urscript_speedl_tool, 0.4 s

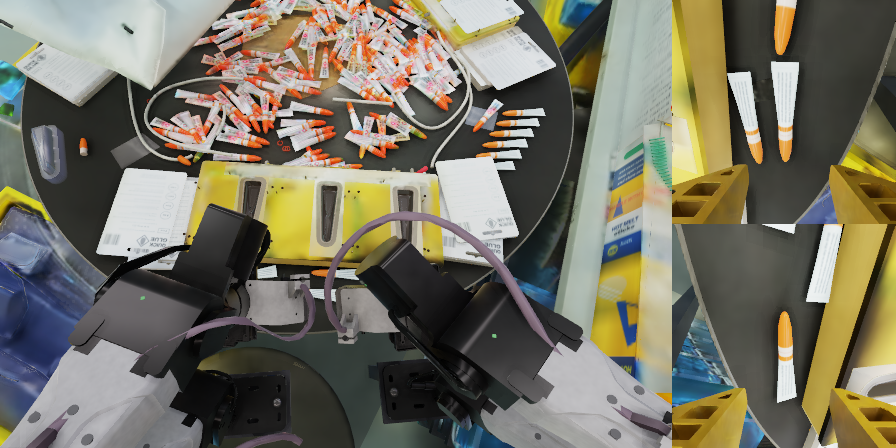R 111 505 91, -4 93 36, -11 -36 93, 46. L -120 503 84, -3 97 23, 7 23 -97, 45. Camera 568, 3 93 37, 100 -3 0

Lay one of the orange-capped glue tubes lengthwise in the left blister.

speedl(in_tool([0.001, 0.001, 0.000, -0.01, 0.00, 0.00]), a=5) # right
rq_move(164) # right
speedl(in_tool([0.000, -0.001, 0.001, 0.01, 0.00, -0.01]), a=5) # left
rq_move(165) # left
